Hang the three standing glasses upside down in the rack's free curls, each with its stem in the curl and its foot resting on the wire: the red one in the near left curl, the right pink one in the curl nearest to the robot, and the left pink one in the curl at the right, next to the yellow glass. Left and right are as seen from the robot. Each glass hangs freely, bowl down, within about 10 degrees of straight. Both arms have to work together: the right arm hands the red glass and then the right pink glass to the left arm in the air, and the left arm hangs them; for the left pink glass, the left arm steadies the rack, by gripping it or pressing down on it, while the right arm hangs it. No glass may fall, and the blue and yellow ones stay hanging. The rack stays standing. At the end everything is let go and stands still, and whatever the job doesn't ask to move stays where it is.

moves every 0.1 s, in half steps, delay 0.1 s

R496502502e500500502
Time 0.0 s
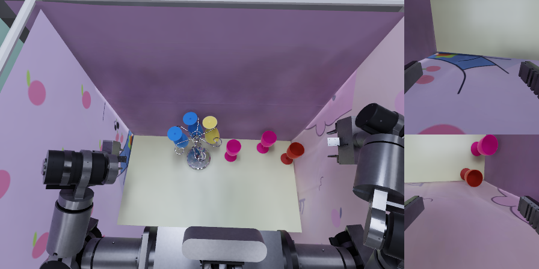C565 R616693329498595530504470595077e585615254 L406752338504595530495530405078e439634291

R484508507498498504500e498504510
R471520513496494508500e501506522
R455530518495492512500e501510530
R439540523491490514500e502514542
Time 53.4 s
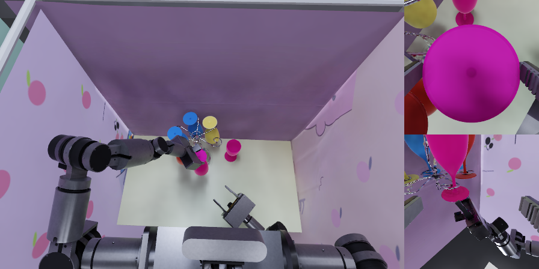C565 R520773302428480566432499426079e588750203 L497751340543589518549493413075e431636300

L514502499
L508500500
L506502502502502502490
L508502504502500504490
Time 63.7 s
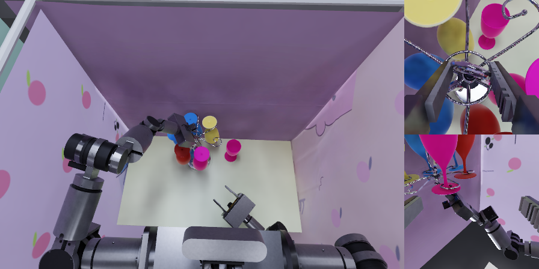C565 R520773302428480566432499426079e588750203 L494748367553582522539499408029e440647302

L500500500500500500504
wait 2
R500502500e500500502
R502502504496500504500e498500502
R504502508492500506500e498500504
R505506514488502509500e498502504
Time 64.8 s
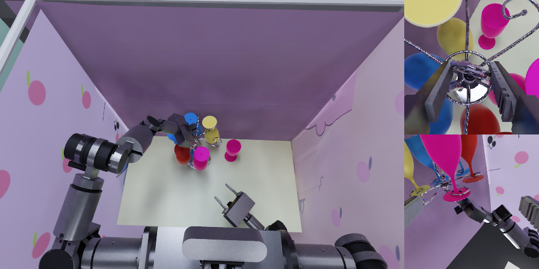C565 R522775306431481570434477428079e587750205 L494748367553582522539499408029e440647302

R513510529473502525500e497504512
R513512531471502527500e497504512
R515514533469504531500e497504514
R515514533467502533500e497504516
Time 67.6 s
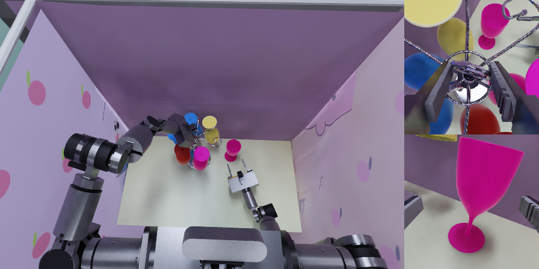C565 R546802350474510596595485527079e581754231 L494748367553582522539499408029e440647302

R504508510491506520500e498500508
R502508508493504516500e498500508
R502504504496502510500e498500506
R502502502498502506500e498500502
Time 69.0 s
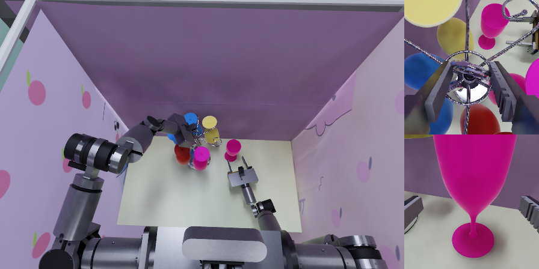C565 R546805356476513596597500524079e581754238 L494748367553582522539499408029e440647302

R497502524e517504529
R499502528
R495502526
R495500526
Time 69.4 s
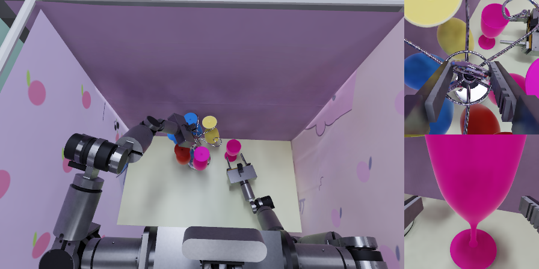C565 R545806361476513596597499524079e582753245 L494748367553582522539499408029e440647302

R495502528
R493504526
R493502524
R493502526e512490548
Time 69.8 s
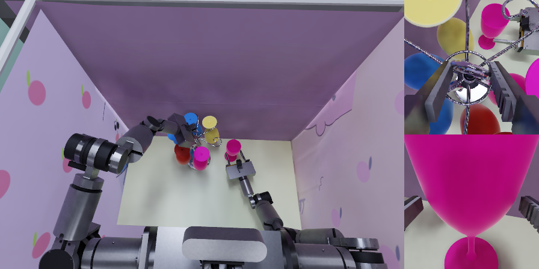C565 R544807366476513596597500524079e582752253 L494748367553582522539499408029e440647302

R495500520e514492539
R501498516
R499502514
R498500508
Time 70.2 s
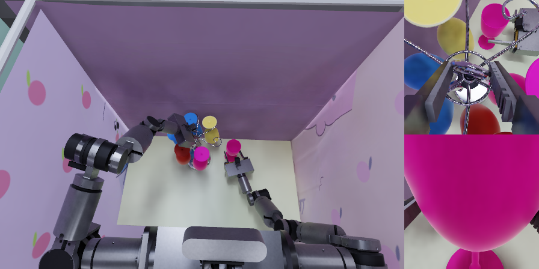C565 R543807371476513596597500524079e583750261 L494748367553582522539499408029e440647302

R500496504
R500500500500500500460
R500500500500500500460
R500500500500500500460
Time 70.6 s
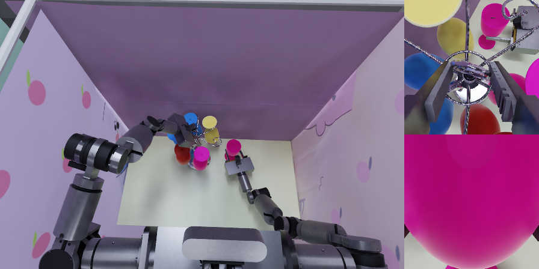C565 R543806372476512596597500524071e583749263 L494748367553582522539499408029e440647302

R500502500500500500460
R500500500500500500460
R502484494
R503470486
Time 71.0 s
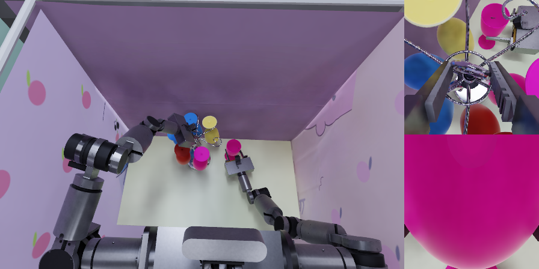C565 R543805372476512596597500524071e583749261 L494748367553582522539499408029e440647302

R501464478
R503460478
R505466484e522516455
R503478486e523512473
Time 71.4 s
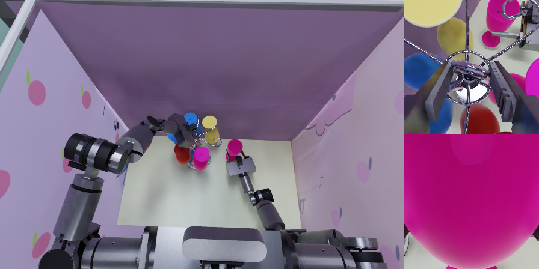C565 R544797368476512596597499524071e584754246 L494748367553582522539499408029e440647302

R502490496
hold
hold
hold
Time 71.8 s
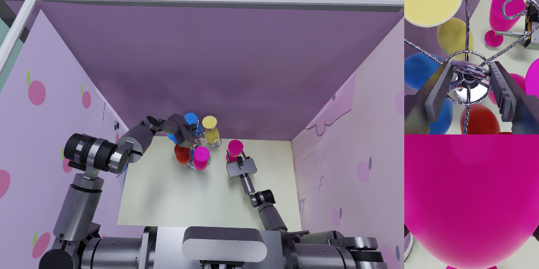C565 R544795366476513596597500524071e587755243 L494748367553582522539499408029e440647302

hold
R500498500500500498490e500500500
R500494502504498492490e500500500
R500490506507496484490e500500504
R498486508511496475490e500500506
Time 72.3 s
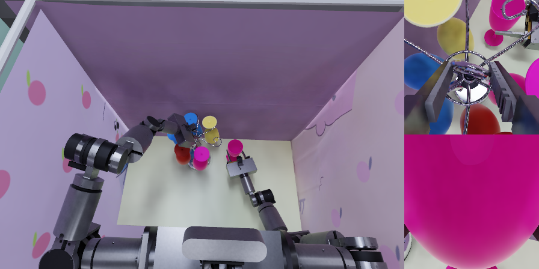C565 R544794367475512596596493526071e587755244 L494748367553582522539499408029e440647302

R498482508517494469490e500498508
R496476510518492463490e498498508
R495474512520492457490e498498510
R495470514526492451490e499498514
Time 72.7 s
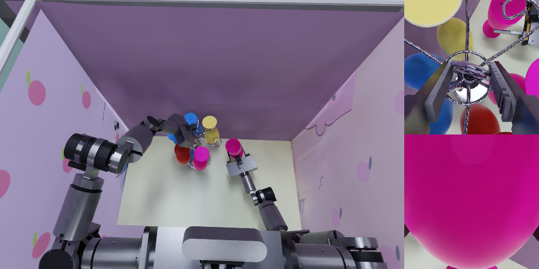C565 R543790369472506596589463528071e587755245 L494748367553582522539499408029e440647302

R493470512528492449490e499498514
R490468510530492443490e501498514
R486468511531492441490e499498514
R484470509533492438490e499496516
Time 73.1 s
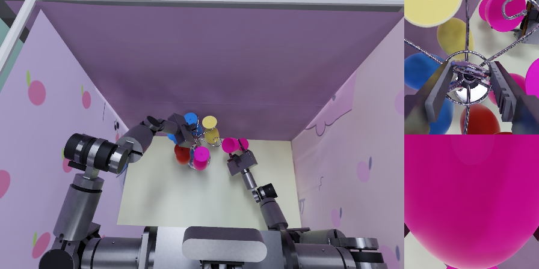C565 R541783371467497594561423520071e587754248 L494748367553582522539499408029e440647302

R484470507535492436490e499496516
R482474507537492434490e499496516
R480476505539492432490e499496518
R480478503539492434490e499496514
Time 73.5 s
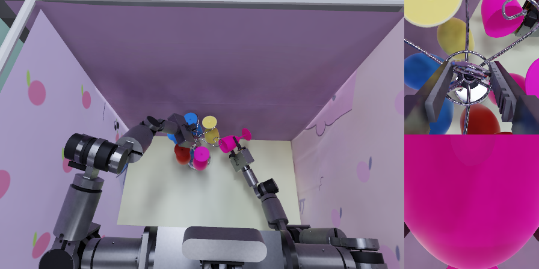C565 R537778373457491590514401496071e587754252 L494748367553582522539499408029e440647302

R480482501539492434490e499496516
R478484499539492436490e499496514
R478490497539492436490e499496514
R480496495539492438490e499496516
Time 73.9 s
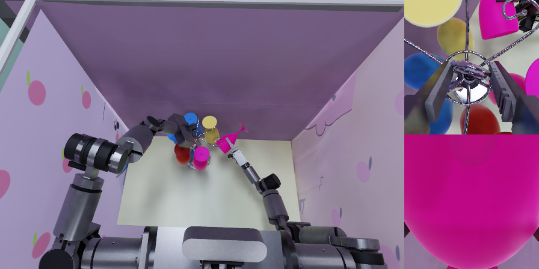C565 R532775372446489583466412466071e586753255 L494748367553582522539499408029e440647302

R482500495540492442490e499496516
R484500495538492446490e499494516
R486502495536492450490e499496512
R488504493534492452490e501496512
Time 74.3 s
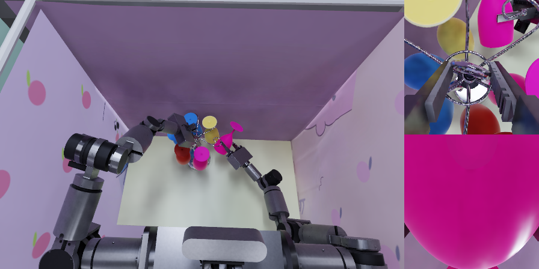C565 R529775371436491576439446442071e586752258 L494748367553582522539499408029e440647302

R490506494530492459490e500496510
R490508494528492463490e501496512
R492506494525494467490e498496508
R494506496521494473490e498498506
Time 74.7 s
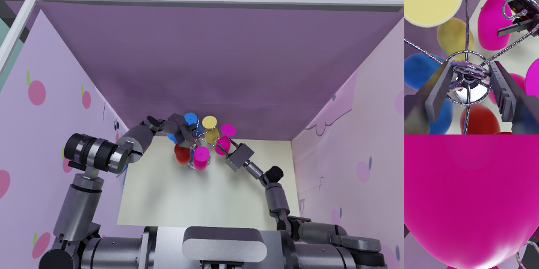C565 R527776369430495571432476431071e586751260 L494748367553582522539499408029e440647302

R496506496517496479490e500498508
R498502498511498485490e500498504
R500500500508498492490e500500502
Re500500504
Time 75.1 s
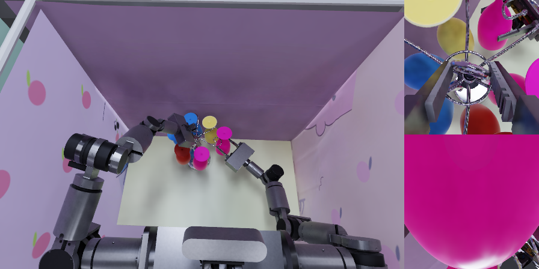C565 R526777369426497568432494426071e586750261 L494748367553582522539499408029e440647302

hold
hold
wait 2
R490496500498500500490
R478492499
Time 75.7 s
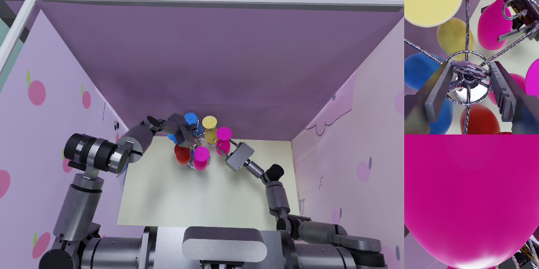C565 R525777369426497568433494426071e586750261 L494748367553582522539499408029e440647302

R478492499
R478492499496500500490e510506492
R476490499e516508489
R482492497
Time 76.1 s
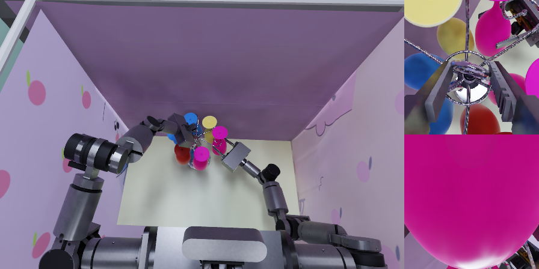C565 R520775368426498567433493426071e585750260 L494748367553582522539499408029e440647302

R482494497
R476496497498500500490
R478496497e510502500
R480498495e516504499
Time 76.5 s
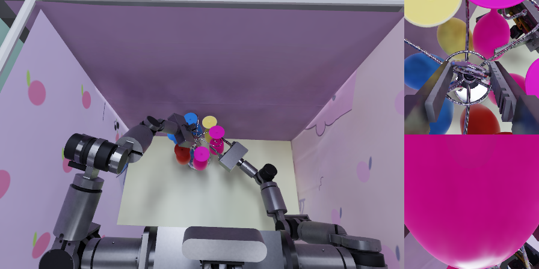C565 R515773368426499567433493426071e585750260 L494748367553582522539499408029e440647302

R478500493502500498490
R484500495
R490500492506500498490
R489500484510500498490e512506495
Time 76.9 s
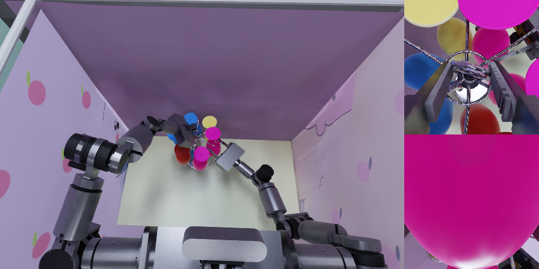C565 R512773367426499567433497426071e586751259 L494748367553582522539499408029e440647302

R495498482512500497490e518510491
R503498480512500497490
R509498482510500498490
R513500483508500500490
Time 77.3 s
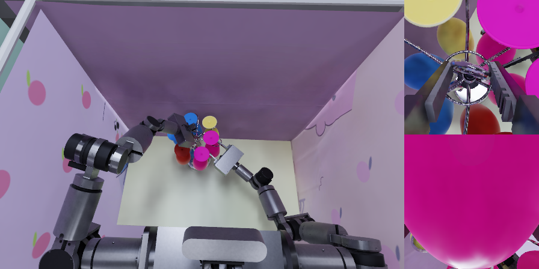C565 R511773362426494567433504426071e588752257 L494748367553582522539499408029e440647302

R517500485
R517500485502500500490e532512489
R518502489e536512492
R522502493500500502490
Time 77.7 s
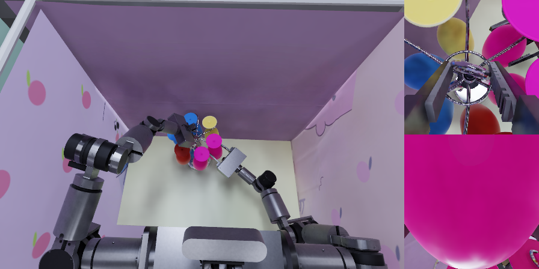C565 R514773360426492567433506426071e591754255 L494748367553582522539499408029e440647302

R520502501496500506490
R518502507492500508490
R510498506
R502502510
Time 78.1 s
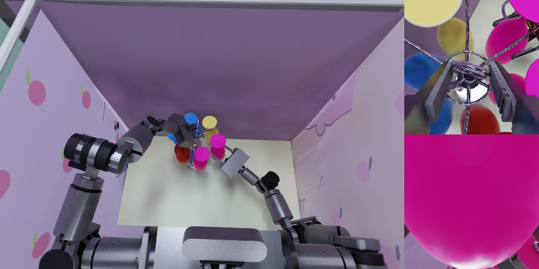C565 R518774359426492567433501426071e594755255 L494748367553582522539499408029e440647302

R501504514498500504490
R501500514
R494502510
R492504508498500504490
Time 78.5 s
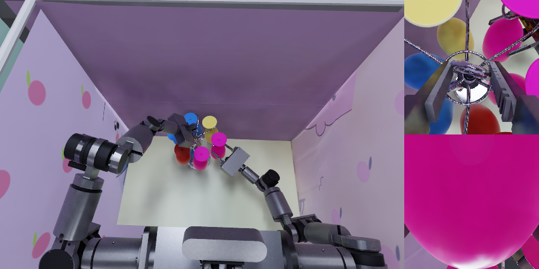C565 R518775362426491567433499426071e594754258 L494748367553582522539499408029e440647302

R492504506e503494518
R492502504e507496514
R494504504498502502490
R494504504
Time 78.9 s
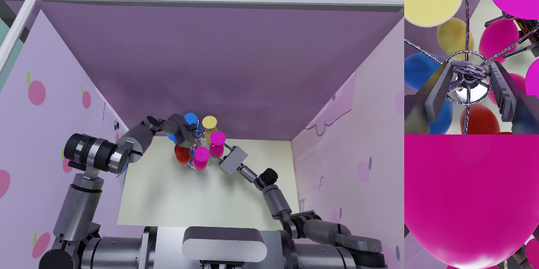C565 R517776363427490567433496426071e593752261 L494748367553582522539499408029e440647302

R492504502498500504490
R494504500
R496500502
R496502502
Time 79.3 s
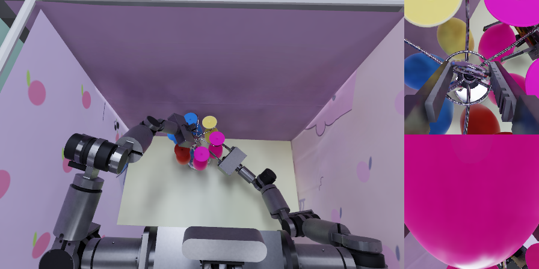C565 R515777364427490567433495426071e591751262 L494748367553582522539499408029e440647302

hold
R498500500498500502490e510498510
R496502500e511498512
R498504502
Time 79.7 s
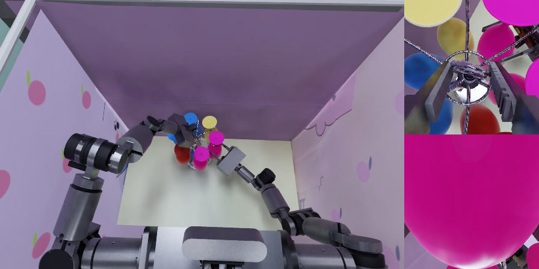C565 R514776364427489567433493426071e592751264 L494748367553582522539499408029e440647302

R498502500
R496502500500500502490
R496502500
R496500502498500502490
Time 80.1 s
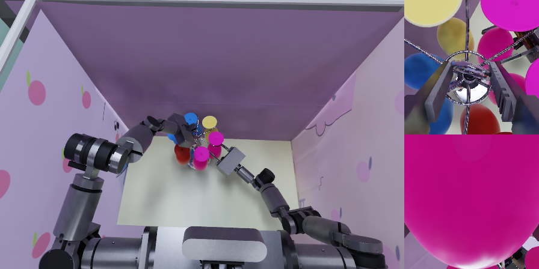C565 R514778363427489567433493426071e591750265 L494748367553582522539499408029e440647302

R496502500
R496502500
R498502500500500502490
hold
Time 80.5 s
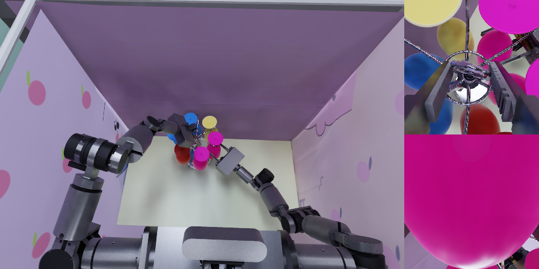C565 R513778363427489567433492426071e591749266 L494748367553582522539499408029e440647302

hold
hold
hold
hold
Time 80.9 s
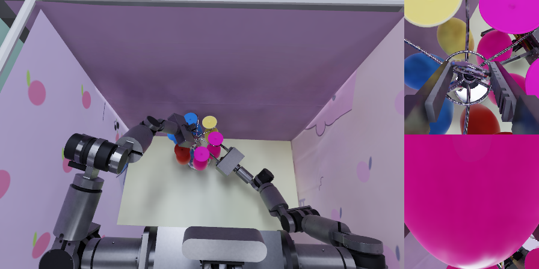C565 R513778363427489567433491426071e590749266 L494748367553582522539499408029e440647302

hold
R500502500
hold
R500502500
R500504500
hold
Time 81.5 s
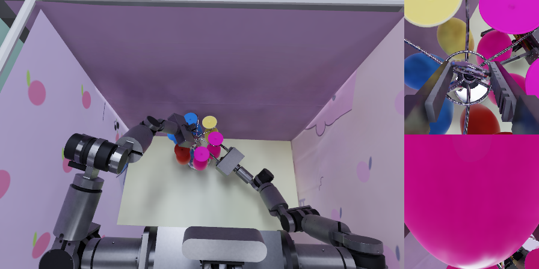C565 R513779363427489567433491426071e590749267 L494748367553582522539499408029e440647302

R500502500
R500504500
hold
R500504500
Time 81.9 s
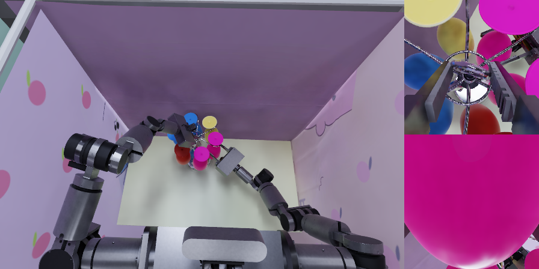C565 R513779363427488567433491426071e590748268 L494748366553582522538500408029e440647302

R500504500
R500504500
R500504500e510496510
R500504500e510496510
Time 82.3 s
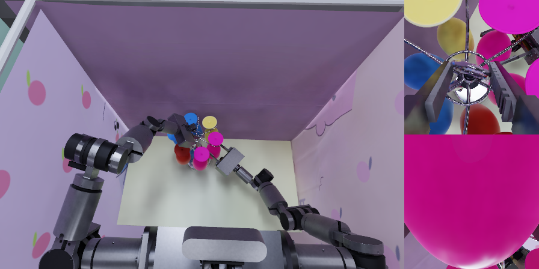C565 R512779363427488567433491426071e590748269 L494748366553582522538499408029e440647302

R502504500
R500504500
R500504500
R500500500
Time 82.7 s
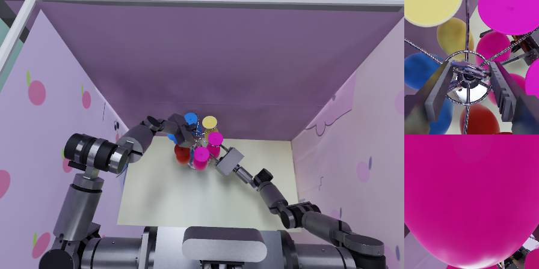C565 R513779364427487567433491426071e590747270 L494748366553582522539499408029e440647302

hold
hold
hold
hold
R500500500500500500514
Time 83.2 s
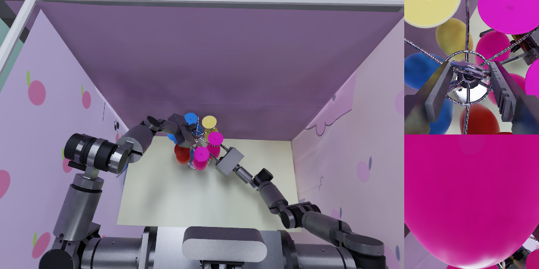C565 R513779364427487568433491426071e590747270 L494748366553582522539499408029e440647302

R500500500500500500509
hold
hold
hold
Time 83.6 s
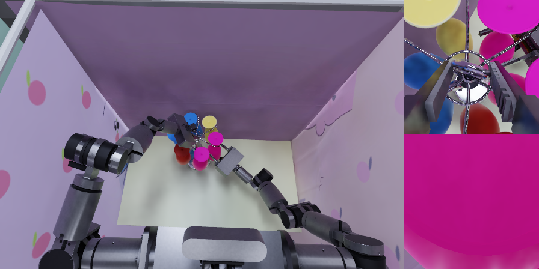C565 R513779364427487568433491426080e590747270 L494748366553582522539499408029e440647302

hold
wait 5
R502494498500500502500e498502496
R508482494502498506500e495510482
R519478485504498510500e491516468
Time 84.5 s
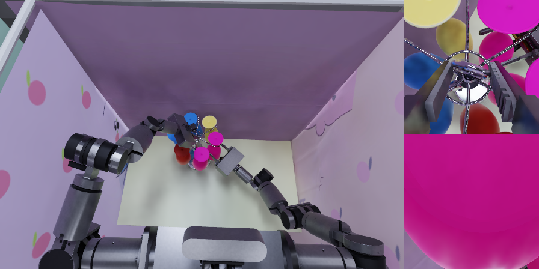C565 R514778363427486567434490426079e590748267 L494748366553582522539499408029e440647302

R537480480504498508500e490520454
R555494476e492524444
R567516473500502496500e491522442
R571530471498504490500e494518446
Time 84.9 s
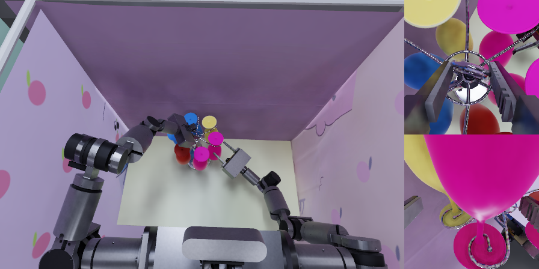C565 R523775360427482566434490425079e589752259 L494748366553582522539499408029e440647302

R561532473496502490500e494514454
R539526480496500492500e497508474
R516512491e499502488
R502504498
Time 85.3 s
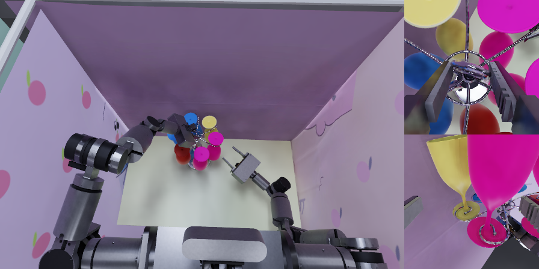C565 R534780355427488567433492426079e588755251 L494748366553582522539499408029e440647302

hold
hold
hold
L500500500500500500518
L500500500500500500518
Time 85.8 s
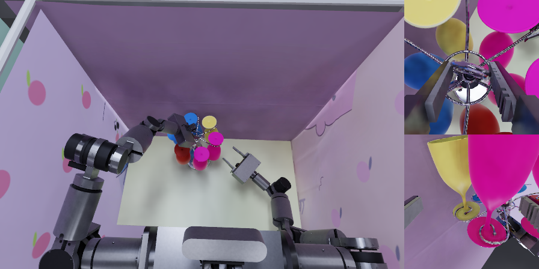C565 R534780355427488567433492426079e588755251 L494748366553582522539499408041e440647302

L500500500500500500505
hold
hold
hold
L488480495500500500510
